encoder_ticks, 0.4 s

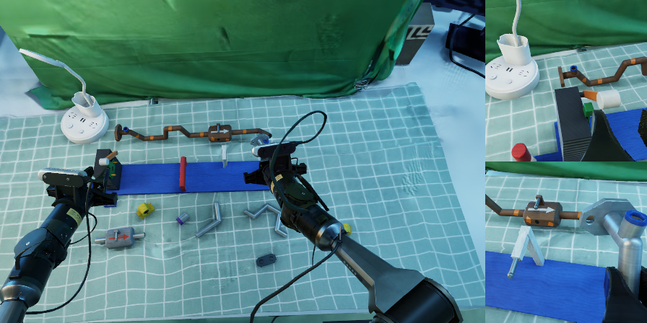R joints 35 92 -58 -61 18 76, 408 -112 154, 77 15 -62, 16 -99 -4, 15. L joints 4 69 -36 76 -14 -68, 370 285 186, 88 -14 -46, -17 -99 -2, 31. Camera 48 -27 902, 43 -3 -90, -3 -100 2
2443,3099,1390,1353,2251,2910,15,2089,2831,1637,2909,1884,1272,31

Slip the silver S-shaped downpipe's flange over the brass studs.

2486,3241,1267,1267,1989,2807,0,2094,2845,1621,2951,1881,1224,31
